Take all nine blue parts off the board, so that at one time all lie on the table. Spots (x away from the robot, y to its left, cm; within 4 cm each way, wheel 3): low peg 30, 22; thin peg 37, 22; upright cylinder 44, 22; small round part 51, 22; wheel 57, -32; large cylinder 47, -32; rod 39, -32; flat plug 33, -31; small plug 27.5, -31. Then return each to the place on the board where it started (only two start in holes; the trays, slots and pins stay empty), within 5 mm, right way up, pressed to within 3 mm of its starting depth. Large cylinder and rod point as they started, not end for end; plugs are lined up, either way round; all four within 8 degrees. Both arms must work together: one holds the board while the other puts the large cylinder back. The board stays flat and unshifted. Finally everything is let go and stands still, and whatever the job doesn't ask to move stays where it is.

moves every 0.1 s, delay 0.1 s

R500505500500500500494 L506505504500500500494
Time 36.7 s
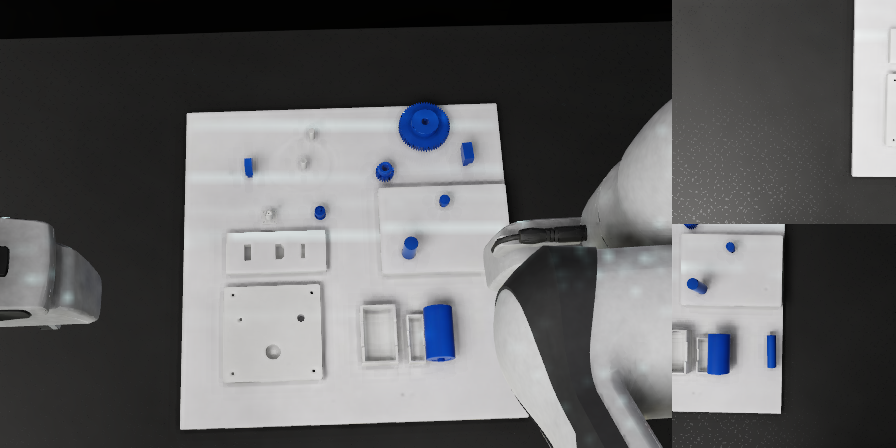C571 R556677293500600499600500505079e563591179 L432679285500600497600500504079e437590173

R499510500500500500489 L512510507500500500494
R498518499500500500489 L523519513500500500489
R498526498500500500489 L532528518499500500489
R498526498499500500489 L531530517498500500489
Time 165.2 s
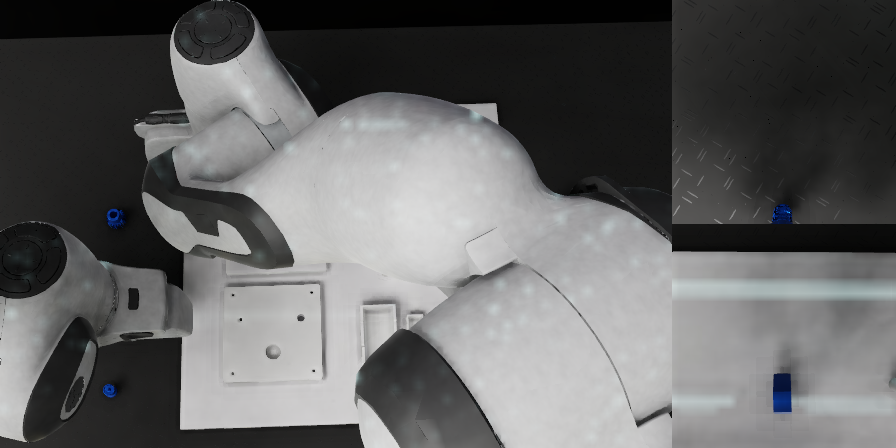C571 R478736344500600500600500503030e531614266 L439746297500600499600500505031e432596248

R499517510
R498514508
R498511506
R498509505
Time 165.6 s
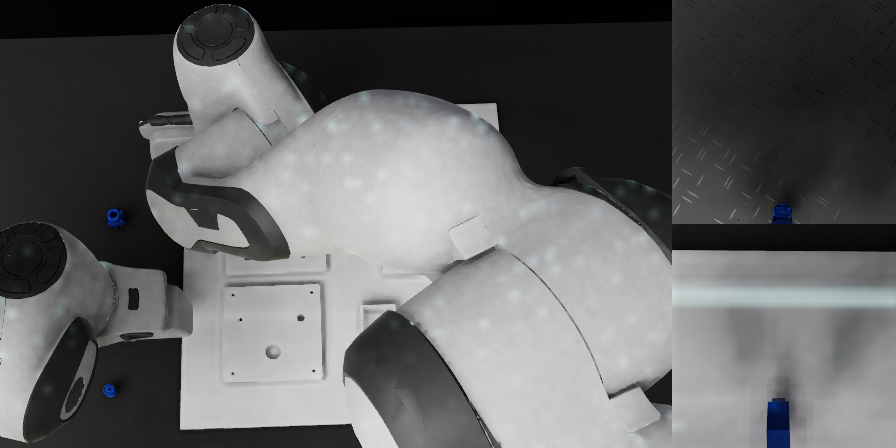C571 R478741346501600499600499503030e530618269 L439746297500600499600500505030e432596248

R498508505
R498508504
R499507504
R499506504502498501500
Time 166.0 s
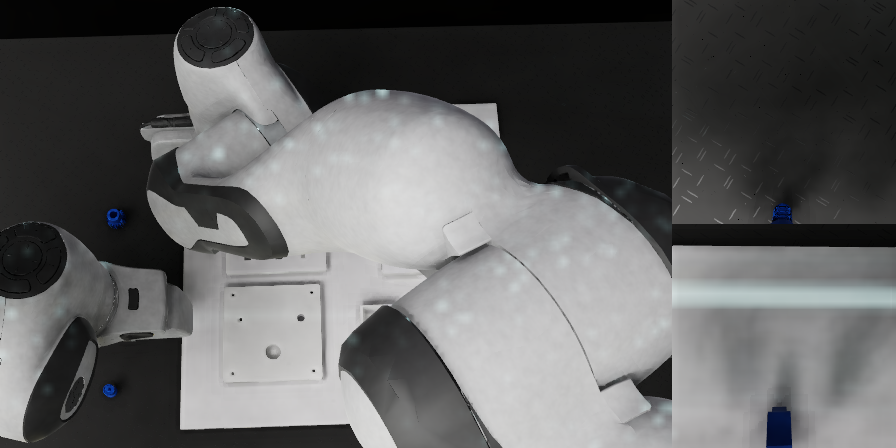C571 R478743346502600499600498503030e529620270 L439746297500600499600500505030e432596248

R498504504502498501500
R498503504502498502500
R498502504502498502500
R498503504
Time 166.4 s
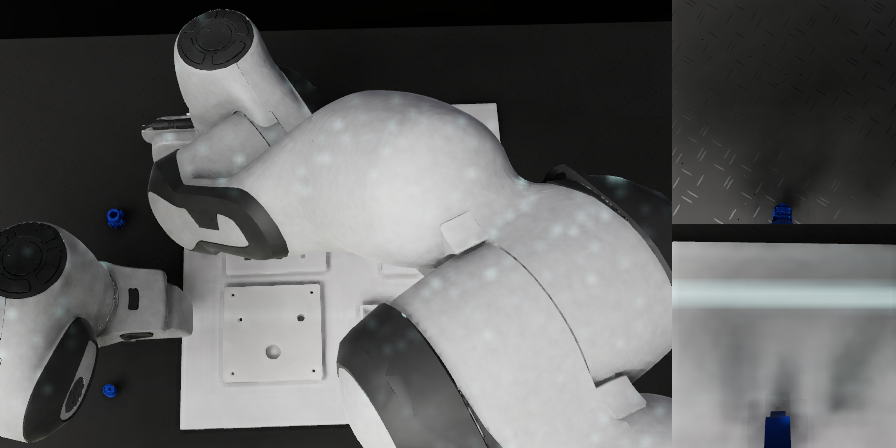C571 R478744346502600499600498504030e529620271 L439746297500600499600500505030e432596248

R498504503
R499504503
R499504502
R499504502
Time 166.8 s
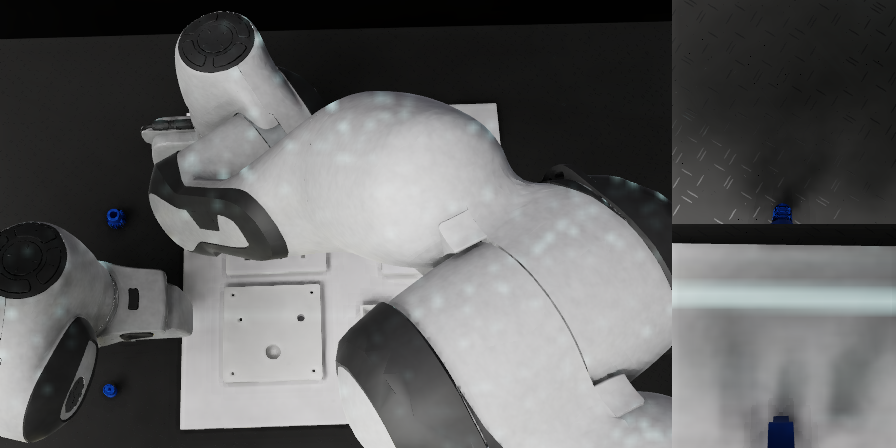C571 R477745346501600499600499504030e529621271 L439746297500600499600500505030e432596248

R499503503
R499502503
R499502503
R499501502
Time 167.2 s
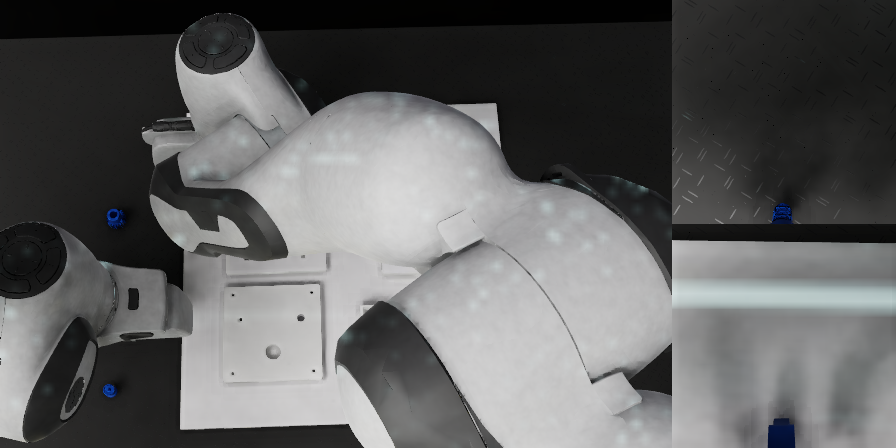C571 R477746346501600499600499504030e529621271 L439746297500600499600500505030e432596248

R500501502
hold
hold
hold
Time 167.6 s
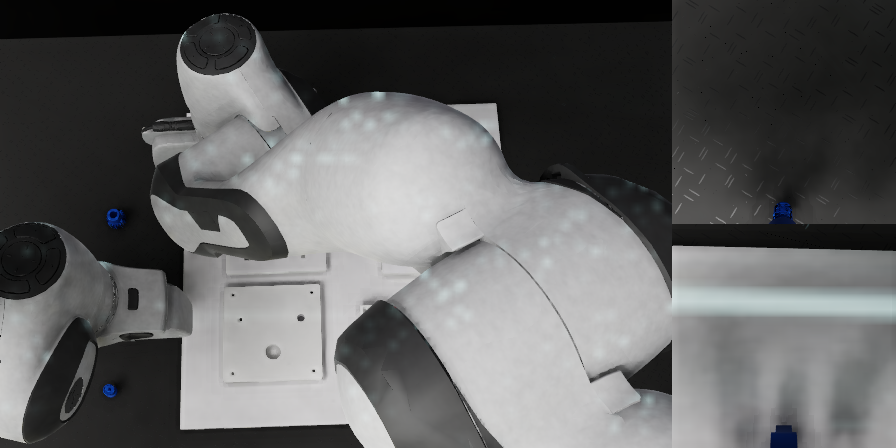C571 R477746347501600500600499505030e529621271 L439746296500600500600500505030e432596247

hold
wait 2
R500500499499501500494
R500500499499501500494
R500500499499501500489
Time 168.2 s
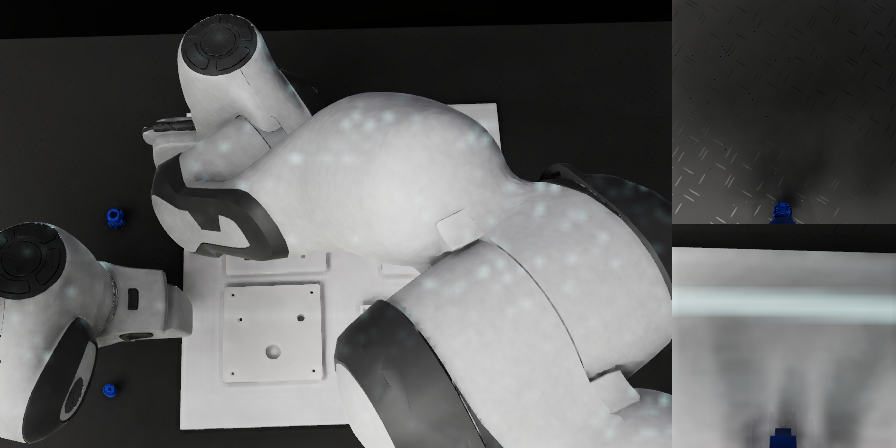C571 R477746347500600500600500506022e529621271 L439746296500600500600500505030e432596247

R500500499499501500489
R500500499499501500490
R500500499499501500495
R500500499499501500495
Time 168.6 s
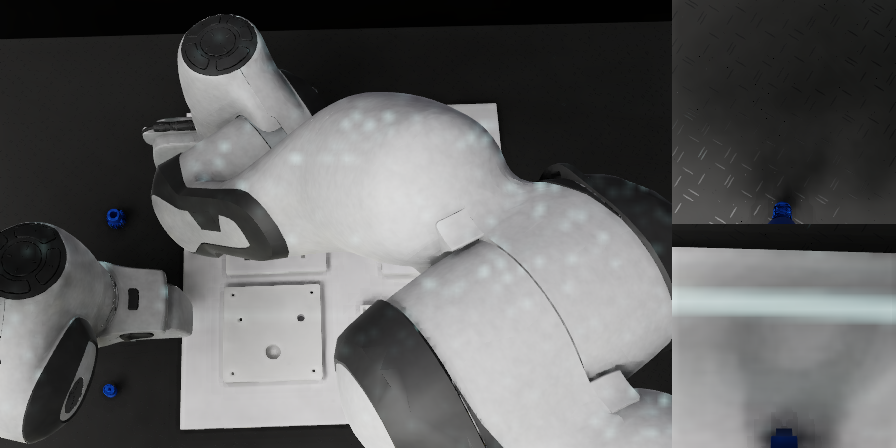C571 R477746347500600500600500506008e529621271 L439746296500600500600500505030e432596247

R500499499499501500495
R500499499499501500504
hold
hold
hold
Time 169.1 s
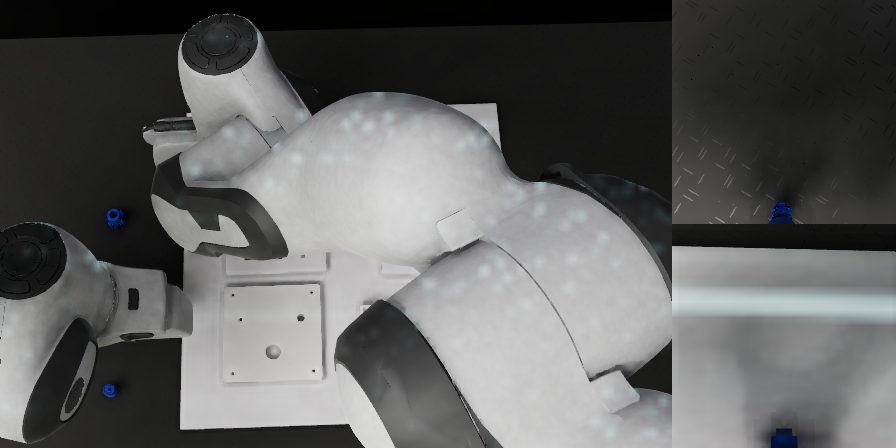C571 R477746347500600500600500505008e529621271 L439746296500600500600500505030e432596247

R500491499 L500501500500500500505
R501482499 L500501500500500500505
R511473492 L500501500500500500505
R521465485
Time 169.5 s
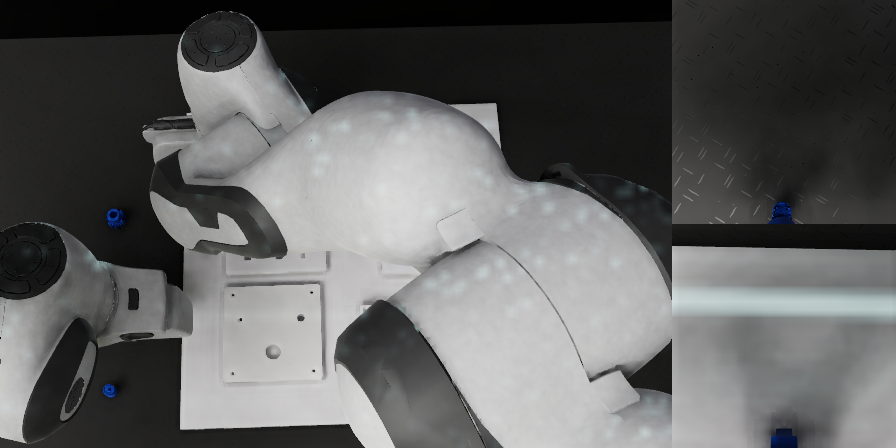C571 R477745347501600499600499505008e529621271 L439746296500600500600500505032e432596247

R523466483
R533471474
R539477468
R545481464
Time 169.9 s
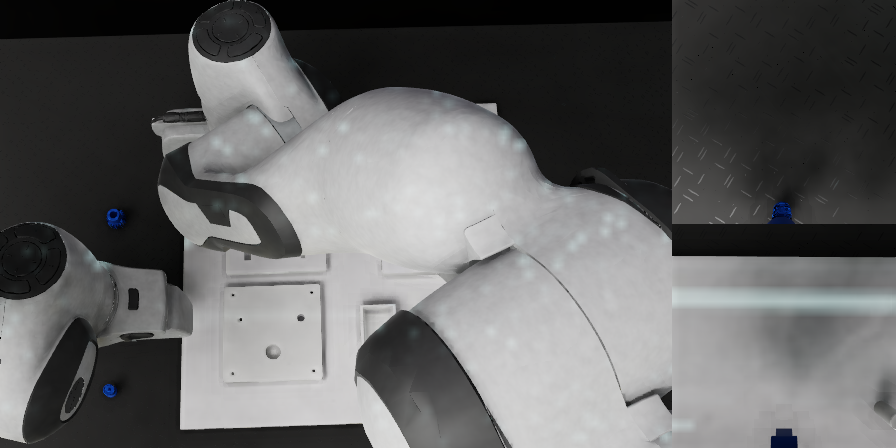C571 R482739345501600499600499503008e532615268 L439746296500600500600500505032e432596247

R536485470501498501500
R536485470502498502500
R537485469503498502500
R541485466503498502500
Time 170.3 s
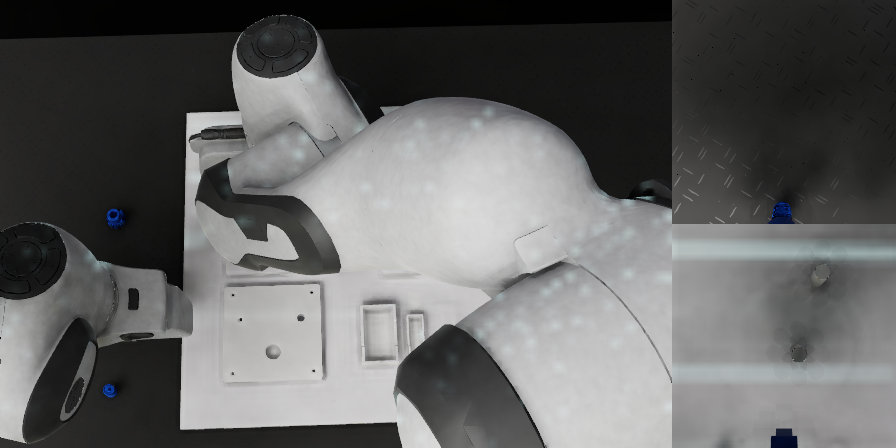C571 R493737339502600498600498503008e537608264 L439746296500600500600500505032e432596247

R534486470503498502500
R536485469502498501500
R537484468502497501500
R540484466502497501500
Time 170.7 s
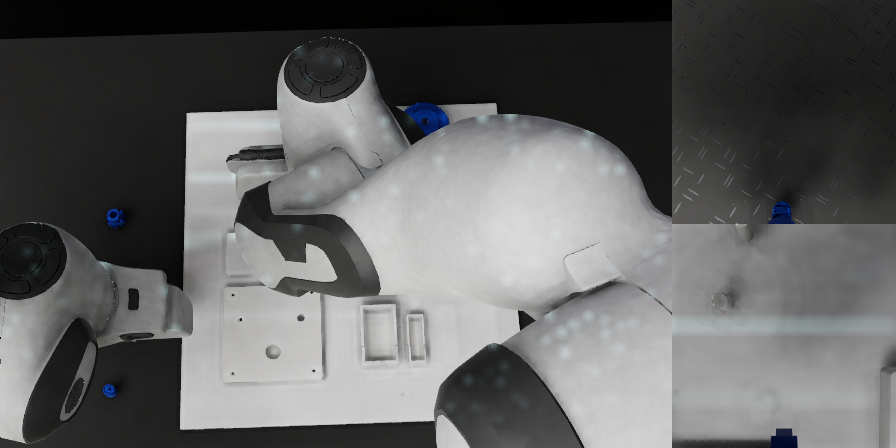C571 R503735332502600498600498503008e541603259 L439746296500600500600500505032e432596247

R533485472503498502500
R535485470503498502500
R537485469503498502500
R541484466503498501500
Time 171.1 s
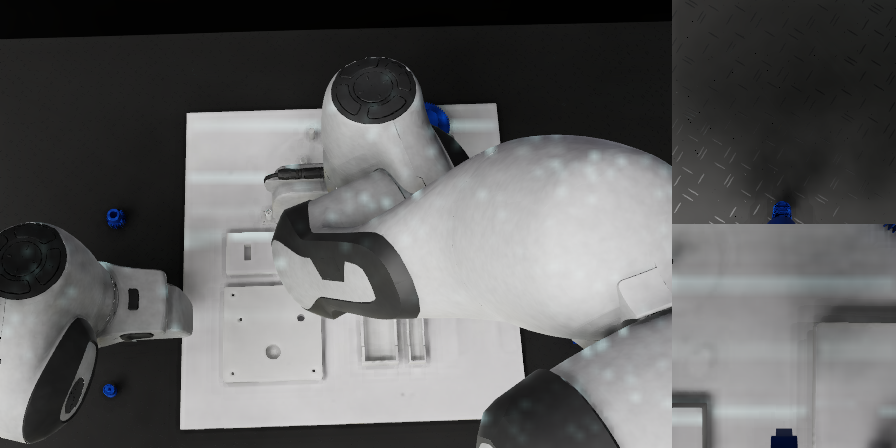C571 R513733326501600497600499503008e545599255 L439746296500600500600500505032e432596247

R534486471503498501500
R535485470503498501500
R535485469503498501500
R539485466503498501500
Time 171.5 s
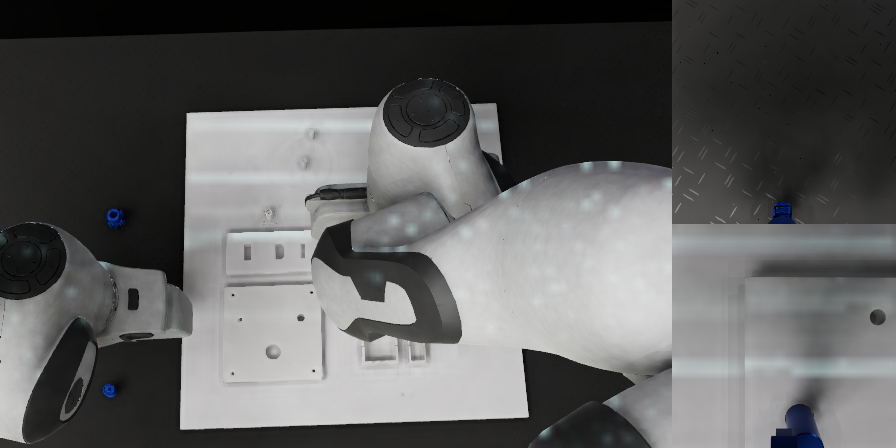C571 R523732320501600497600499503008e549595249 L439746296500600500600500505032e432596247

R533486471504498501500
R534486470504498501500
R536485468504498501500
R540485465503498501500
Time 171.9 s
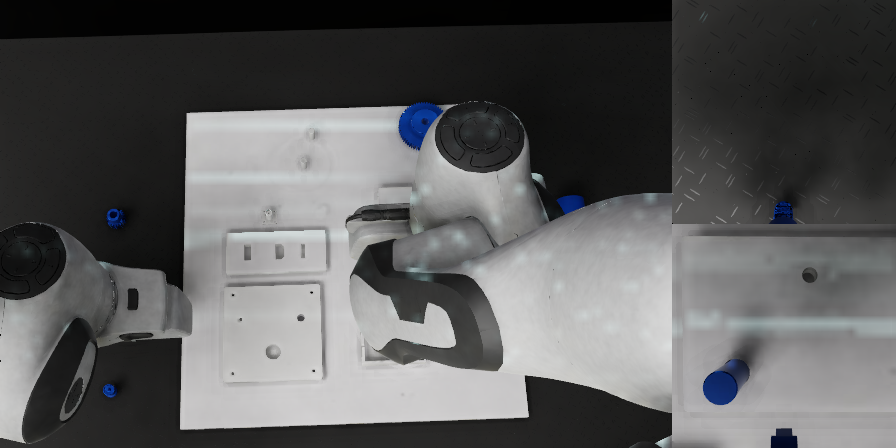C571 R533730314501600497600499503008e553591244 L439746296500600500600500505032e432596247

R532486471503498501500
R534486470504498501500
R534487469504498501500
R539488466504498500500
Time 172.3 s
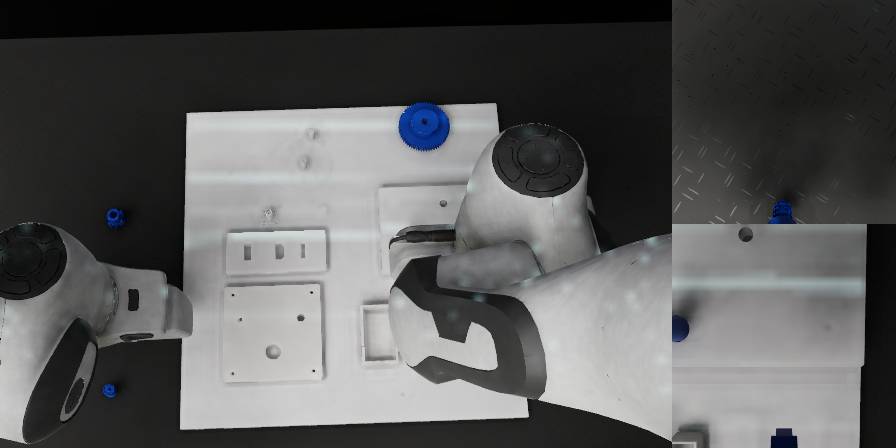C571 R543728308501600497600499503008e556589237 L439746296500600499600500505032e432596247

R532489471504498500500
R533490470504498500500 L500496501
R534492469504497500500 L500492501
R538493466504497500500 L500489501
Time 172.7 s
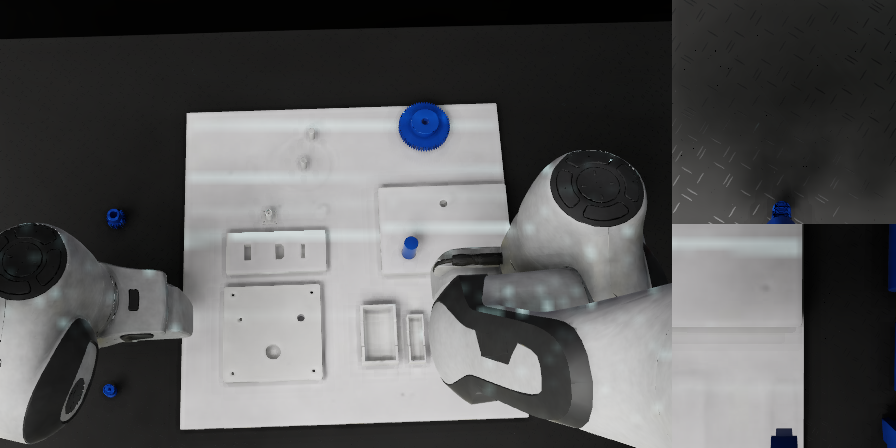C571 R553727302500600497600500503008e559587232 L439746296500600500600500505032e432596248

R531494471504497500500 L500488501
R532498470504498500500 L503483502
R532501469504497500500 L505477502
R536505467504497499500 L506472502
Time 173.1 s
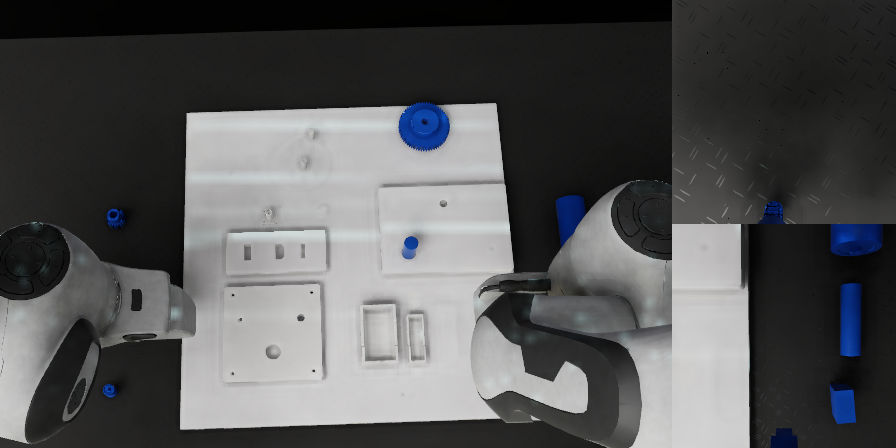C571 R563727295500600497600500503008e561586227 L440745297501600500600499504032e433596247

R528504472503497499500 L504474501
R525512474503497499500 L511474501
R522520477503496499500 L519475501
R519523480503496499500 L521478500
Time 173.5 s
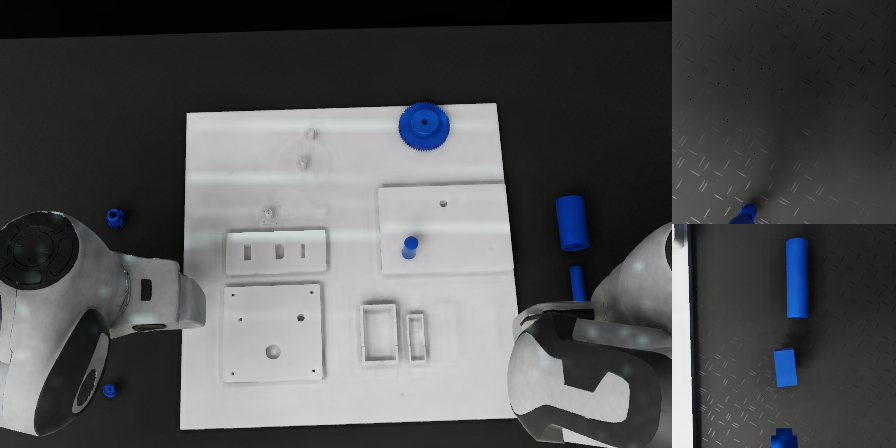C571 R572730289499600498600501502008e564586228 L444741298501600501600499504032e434594243

R514530483502497499500 L530480502
R510533488501497499500 L537482505
R506530492501497498500 L534484505
R502526495500497498500 L539485506
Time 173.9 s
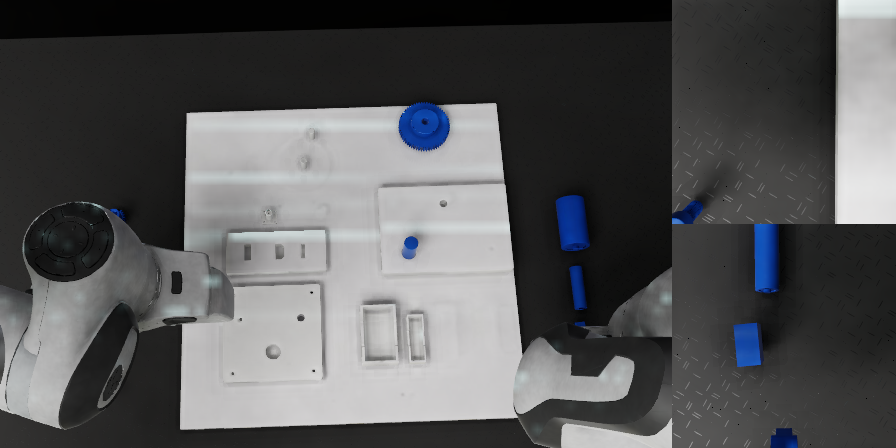C571 R576736285499600500600501503008e564587234 L452738300501600501600499504032e436593241

R500521498 L541486507
R500515500 L534487506
R501513501 L537488507
R502512500 L539489507
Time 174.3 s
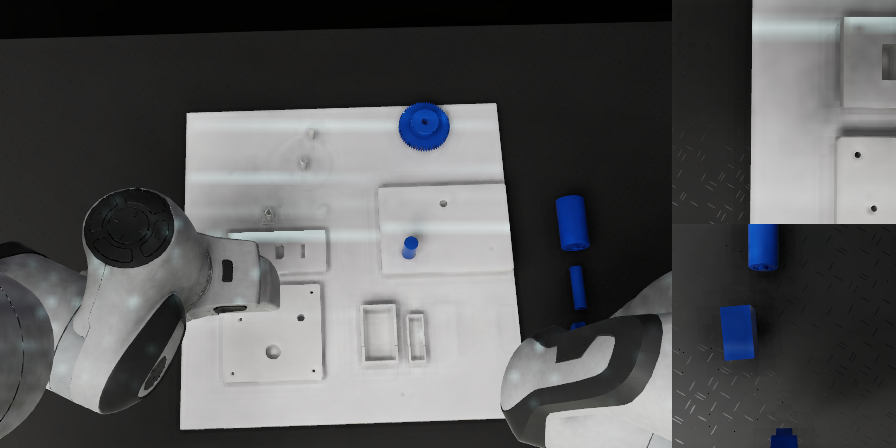C571 R576741284500600498600500503008e565590242 L464736302501600502600499504032e440593241

R502511500 L534491507
R502511499 L538492507
R501511499 L541493508
R501509500 L536495507497499501500
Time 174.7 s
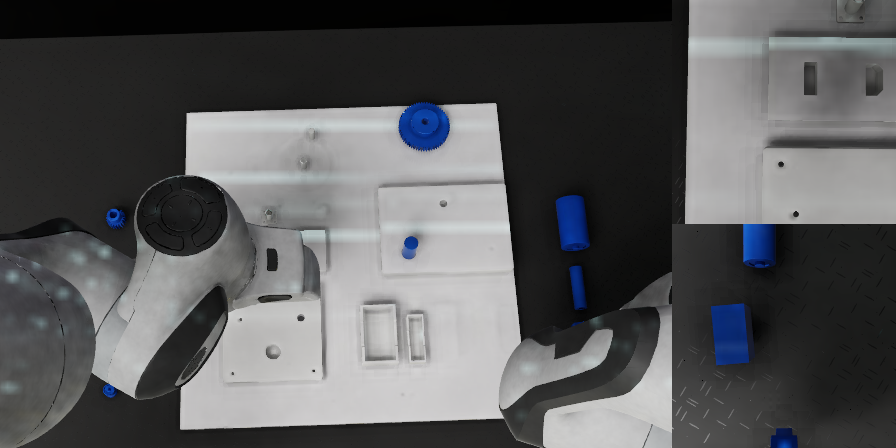C571 R576743284500600499600500503008e566592245 L474733304500600502600499504032e443593241

R501508500 L540496508497499501500
R501508500 L542496509497499501500
R501507500502498500500 L536497509
R501506500502498500500 L539496509
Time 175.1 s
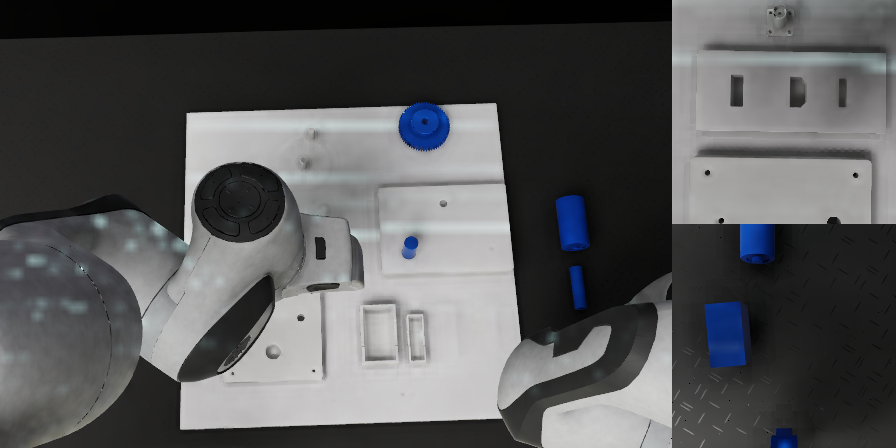C571 R576745284500600498600500503008e566593247 L486732306501600502600499505032e447594242

R501506500502498499500 L542496510
R501505500502497499500 L536496509
R500505500502497499500 L540495509
R500505499501497499500 L542494510
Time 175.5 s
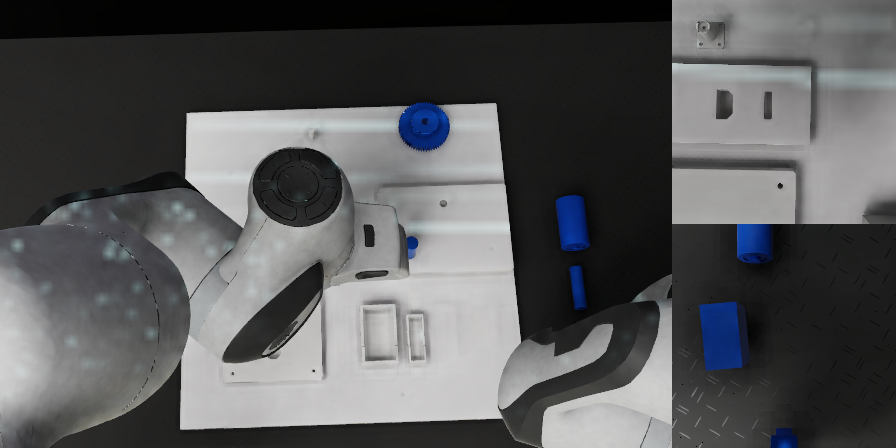C571 R577745285500600499600500503008e567593248 L497731309501600502600499505032e450596245

R500505499 L536495509
R500504498 L538494510
R500502499 L537495509
L534495509
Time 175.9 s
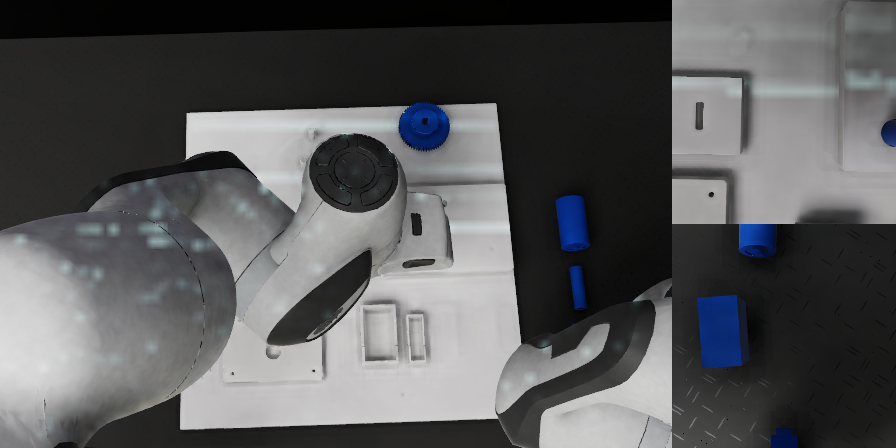C571 R577747284500600500600500505008e567594250 L508730311501600501600499505032e454598247

R500500501 L531495508
L527495507
L522495507
L518494506
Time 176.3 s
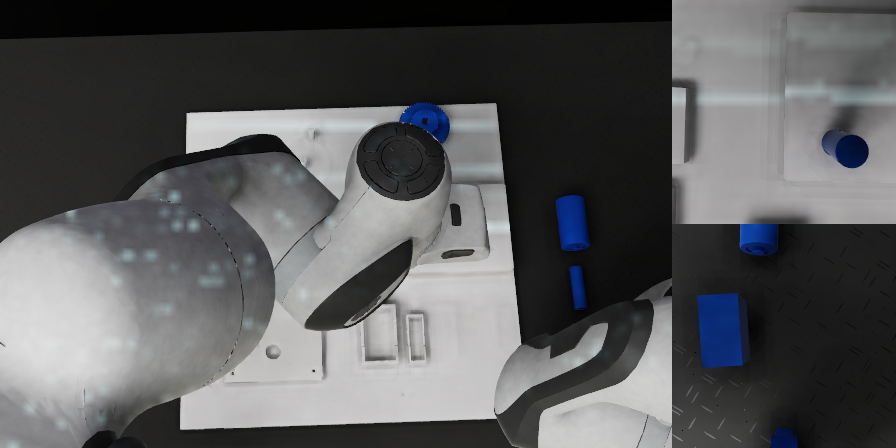C571 R577747284501600500600499505008e567595251 L516730313501600501600499505032e457601249

L514494505
L512494504
L512494503
L512494503
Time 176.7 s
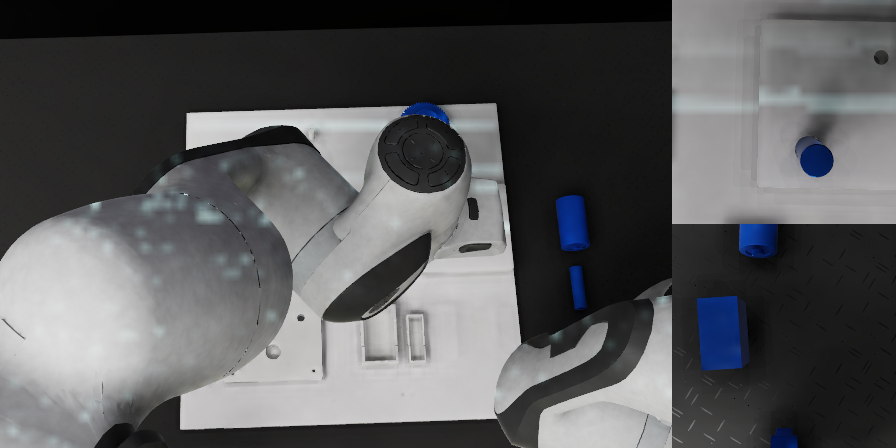C571 R577747284501600500600499505008e567595251 L520730314501600501600499506032e459602250

L513494503
L512494503
L509494503
L506494502
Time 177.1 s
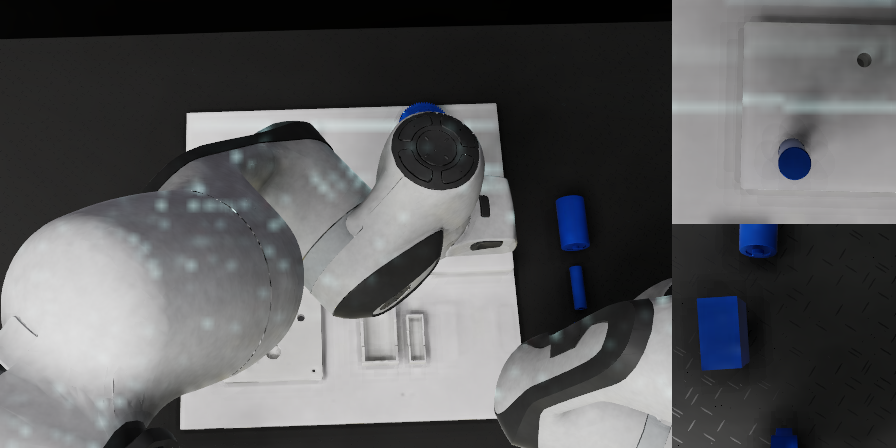C571 R577747284501600500600499505008e567595251 L522730315501600501600499506032e460603251

L504494502
L503494501
L503494501
L502496501
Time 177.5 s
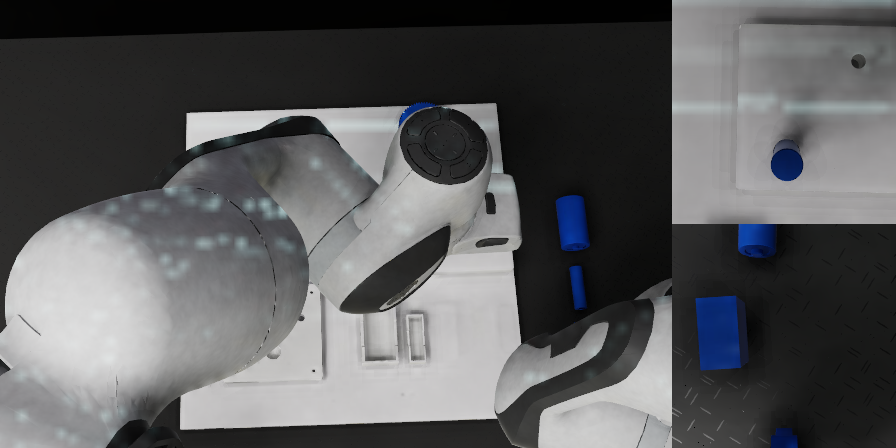C571 R577747284501600500600499505008e568595251 L523729315500600500600500505032e460603251

L500498501
hold
L498500500
L498501500
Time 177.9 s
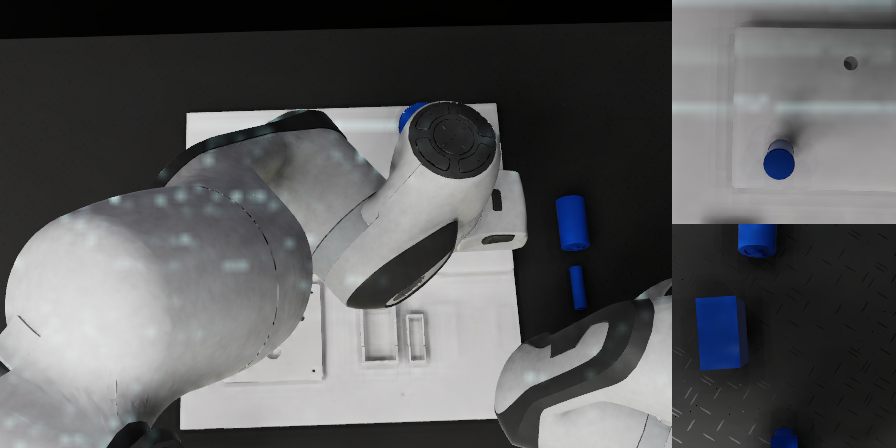C571 R577747284501600500600499505008e568595251 L524728315499600500600501505032e460603251

hold
hold
hold
hold
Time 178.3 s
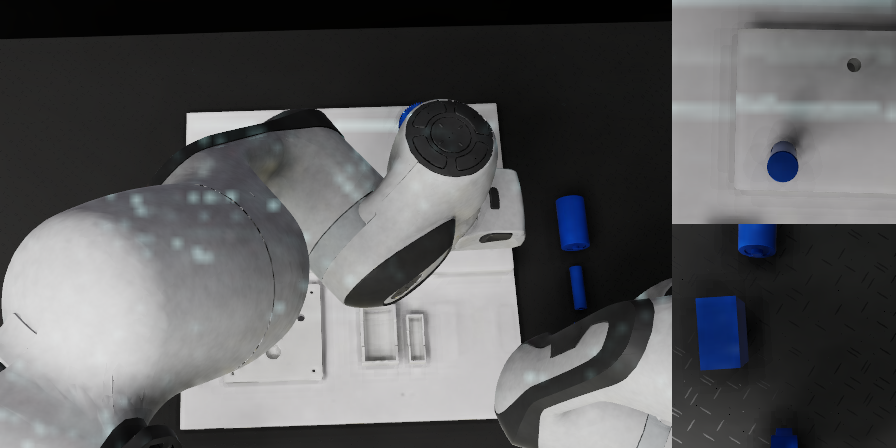C571 R577747284501600500600499505008e568595251 L524728315499600500600501506032e460603251

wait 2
R500500500500500500519 L499506504
R500500500500500500519 L499512509
R500500500500500500515 L500521512
L501526515
L503527517
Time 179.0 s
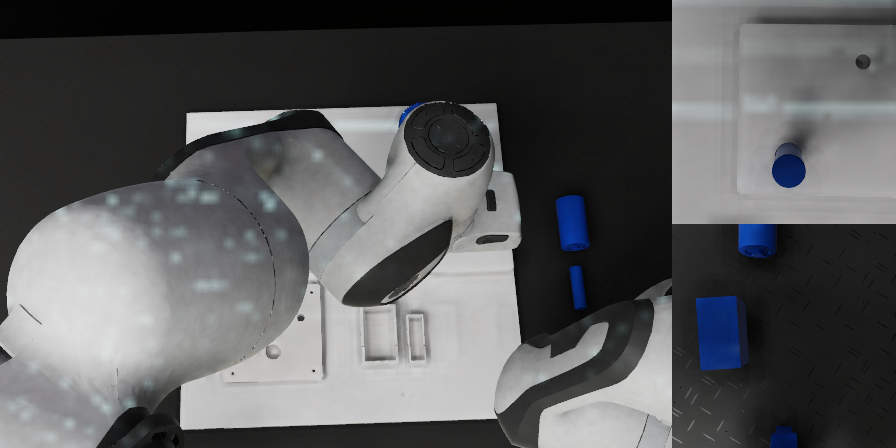C571 R577747284501600500600499505027e568595251 L523731316499600499600501505032e460604253

L504521514
L504518512
L504514510
L504512509
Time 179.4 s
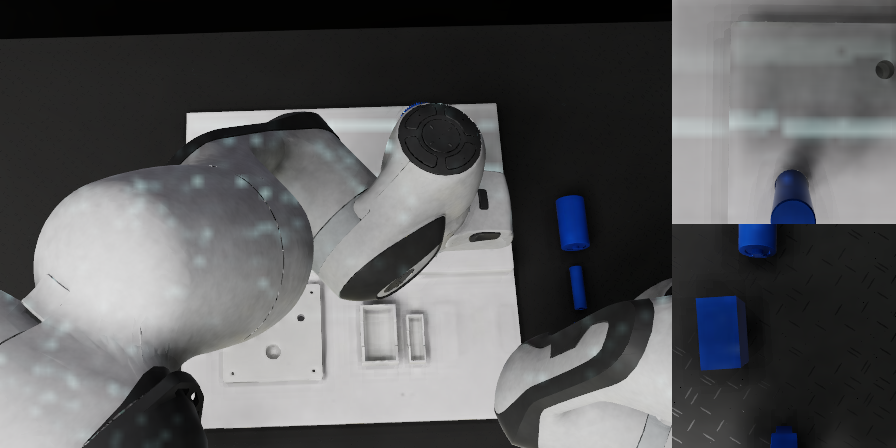C571 R577747284501600500600499505027e568595251 L522738318499600498600501505032e461609257

L504508508
L504507507
L504507506
L504506506
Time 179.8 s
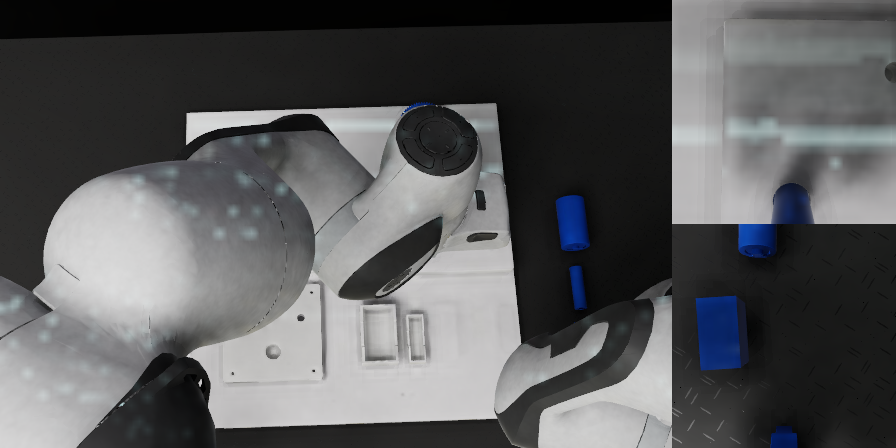C571 R577747284501600500600499505027e568595251 L522740319499600498600501505032e462610259

L504506506
L504505506
L504503506
L504503506
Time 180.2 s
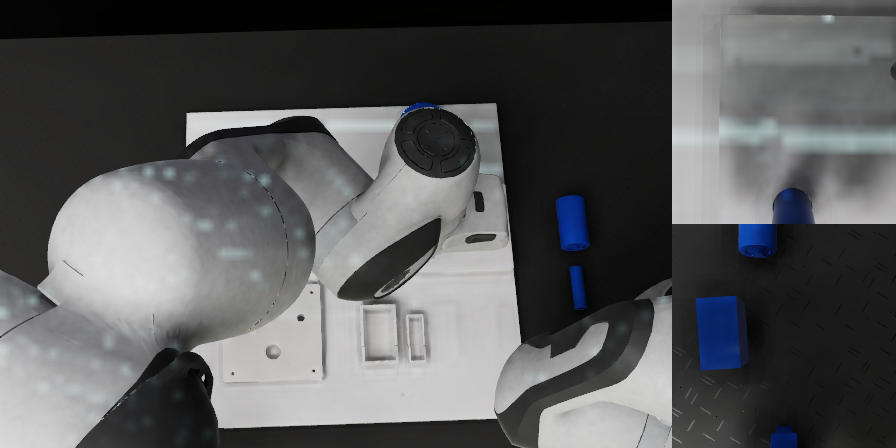C571 R577747284501600500600499505027e568595251 L522742319499600497600501505032e462611260

L504503505
L504503504
L503504502
L502504502
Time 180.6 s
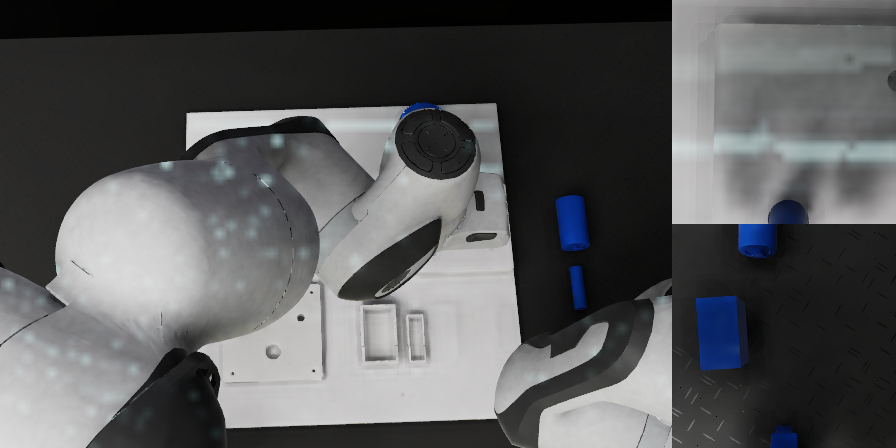C571 R577747284501600500600499505027e568595251 L523742320500600499600501505032e463612260

L502504502
L501502502
L501501502
L501501501
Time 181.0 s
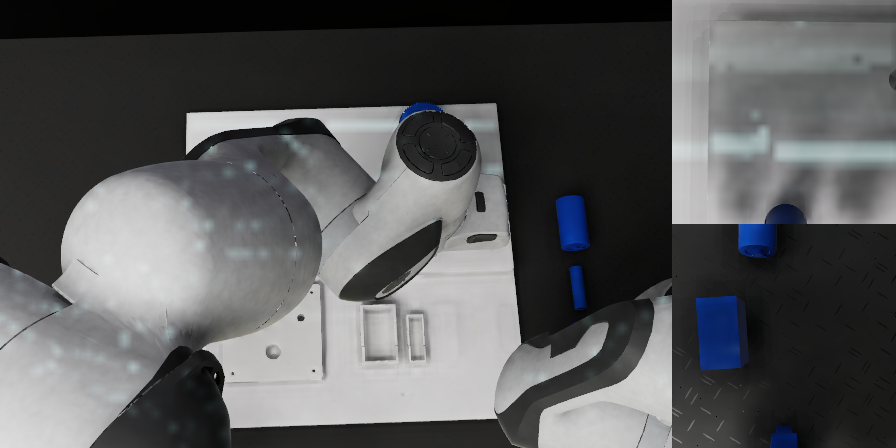C571 R577747284501600500600499505027e568595251 L523743320500600499600501505032e463612260

L502500501
hold
hold
hold
